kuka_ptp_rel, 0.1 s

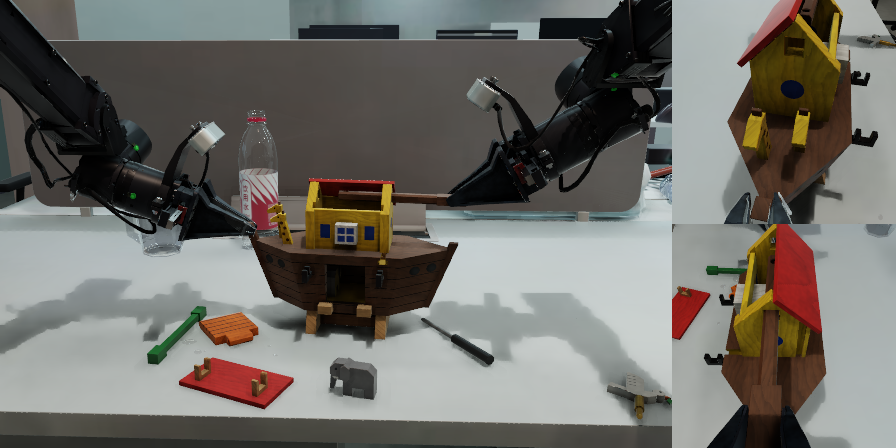R joints 4 114 94 -49 -57 -68, 431 -130 161, 12 85 -51, 99 -13 1, 16. L joints -3 128 98 -39 68 71, 464 118 115, 7 -94 -35, -100 -7 0, 10. Camera -223 -18 306, 96 4 -26, 4 -100 0

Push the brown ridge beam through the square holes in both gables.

R: PTP_REL {A1 0.38, A2 0.05, A3 0.00, A4 0.59, A5 0.14, A6 0.66}
R: GRIP(0.0)
L: GRIP(0.0)
